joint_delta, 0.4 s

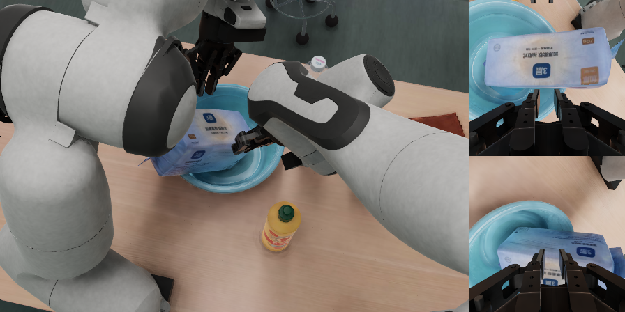R joints 19 -12 18 -154 63 142 85, 313 71 196, -9 56 -83, -56 66 51, 20. L joints -20 16 10 -114 -1 93 81, 427 176 195, -58 12 -80, -55 67 50, 20. Camera -59 11 1061, 37 8 -92, 21 -98 0

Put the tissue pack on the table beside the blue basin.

R509547507516541535471500 L495524499499515524491500
